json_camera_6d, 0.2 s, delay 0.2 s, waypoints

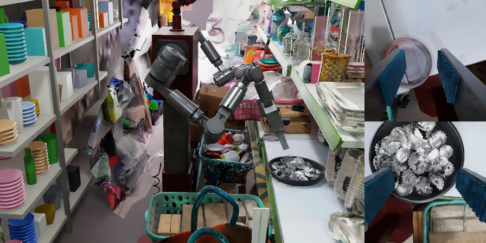R 394 81 1648, 41 86 30, -4 34 -94, 66. L 435 24 2029, 31 93 22, -38 33 -86, 34. Base. Camera 792, 0 -94 -34
{"right": {"position": [0.394, 0.081, 1.648], "rotation": [0.912, -0.371, -0.176, -0.041, 0.344, -0.938], "gripper": 0.066}, "left": {"position": [0.435, 0.024, 2.029], "rotation": [0.872, -0.180, -0.455, -0.382, 0.331, -0.863], "gripper": 0.034}, "base": [0.000, 0.000, 0.000]}

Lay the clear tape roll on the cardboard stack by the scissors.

{"right": {"position": [0.394, 0.081, 1.648], "rotation": [0.912, -0.370, -0.177, -0.046, 0.338, -0.940], "gripper": 0.064}, "left": {"position": [0.420, 0.048, 2.027], "rotation": [0.890, -0.137, -0.434, -0.376, 0.316, -0.871], "gripper": 0.034}, "base": [0.000, -0.001, -0.001]}
